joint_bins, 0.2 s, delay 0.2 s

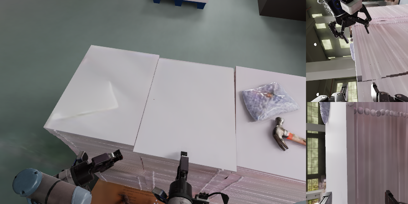R joints 115 -118 131 -168 -112 -80, 389 -52 15, 92 4 -39, -39 -1 -92, 88. L joints 84 -122 117 5 -226 95, 352 189 31, 65 -76 0, 7 5 -100, 45. Camera 132 10 768, 55 12 -83, 21 -98 0

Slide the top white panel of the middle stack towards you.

128 136 134 97 129 121 243 128 128 128 128 128 128 128
